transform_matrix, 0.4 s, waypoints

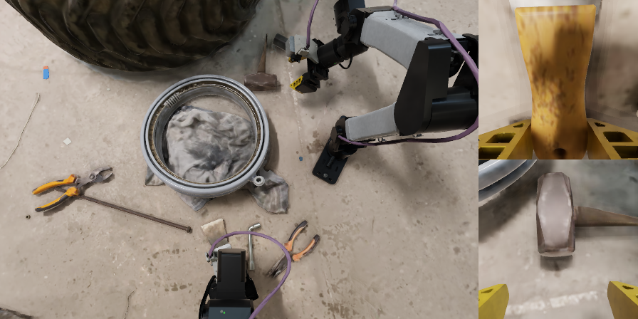R 214 -411 72, 58 33 -75, 49 -87 -1, 73. L 84 152 13, 0 1 -100, -63 -77 0, 35. Camera 158 -4 723, 10 -18 -98, -87 -50 0
right matrix: 0.653 0.491 0.577 0.214 0.364 -0.871 0.330 -0.411 0.665 -0.005 -0.747 0.072; gripper: 0.073
left matrix: 0.773 -0.634 -0.005 0.084 -0.634 -0.773 0.007 0.152 -0.008 -0.002 -1.000 0.013; gripper: 0.035

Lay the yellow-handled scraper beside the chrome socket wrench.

right matrix: 0.647 0.494 0.582 0.220 0.365 -0.870 0.332 -0.405 0.670 -0.002 -0.743 0.062; gripper: 0.074
left matrix: 0.771 -0.637 -0.003 0.084 -0.637 -0.771 0.003 0.152 -0.005 0.000 -1.000 0.014; gripper: 0.050
